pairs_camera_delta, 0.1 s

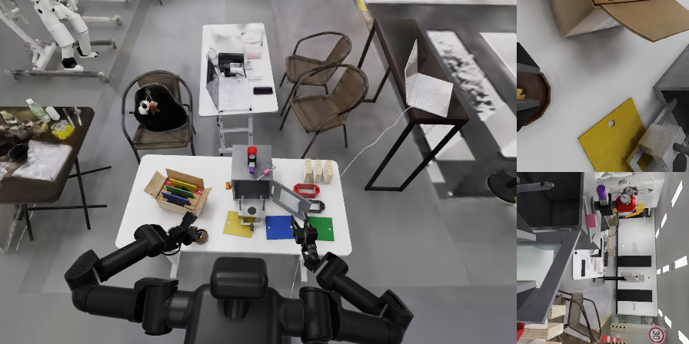R 180 199 1258, -18 -75 63, 98 -14 11, 39. L -300 294 1373, 35 4 94, 79 53 -32, 26. Camera 1380, 2 -55 -83

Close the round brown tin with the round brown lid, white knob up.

R: position x=+0 y=+0 z=+0 rotation rx=-0.1 ry=+0.0 rz=+0.0 grip=+1 | L: position x=-31 y=+3 z=-8 rotation rx=+2.7 ry=-3.2 rz=-6.8 grip=+9
